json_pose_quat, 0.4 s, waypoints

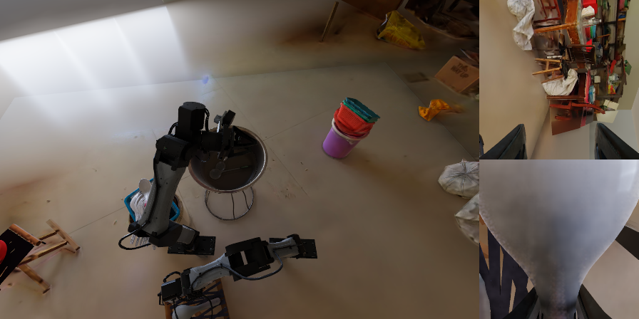R -158 208 335, -8 14 -99, 95 32 -3, 23. L 211 -12 874, 7 -97 -23, -14 -24 96, 47. Camera -133 8 1352, 52 2 -85, 3 -100 0
{"right": {"position": [-0.158, 0.208, 0.335], "rotation": [0.072, -0.580, -0.811, -0.032], "gripper": 0.023}, "left": {"position": [0.211, -0.012, 0.874], "rotation": [0.615, 0.785, -0.033, 0.069], "gripper": 0.047}}

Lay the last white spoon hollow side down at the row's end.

{"right": {"position": [-0.164, 0.201, 0.313], "rotation": [0.068, -0.583, -0.809, -0.033], "gripper": 0.000}, "left": {"gripper": 0.048}}
